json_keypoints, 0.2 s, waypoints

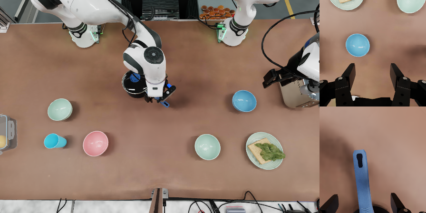R 490 -2 123, 3 0 -100, 70 -71 2, 89. L 568 426 423, -3 1 -100, 10 -99 -1, 60. Camera 827 26 940, -32 -1 -95, 0 100 -1
{"right": {"points": [486.2, -2.5, 242.6, 451.8, 36.1, 121.5, 528.4, -40.9, 123.9]}, "left": {"points": [572.0, 424.6, 542.6, 572.6, 386.1, 422.1, 564.3, 465.5, 423.2]}}

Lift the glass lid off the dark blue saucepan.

{"right": {"points": [472.3, -16.2, 263.1, 434.8, 23.3, 143.1, 509.8, -55.5, 143.0]}, "left": {"points": [561.4, 392.2, 526.9, 565.2, 353.8, 406.5, 552.4, 432.6, 407.4]}}
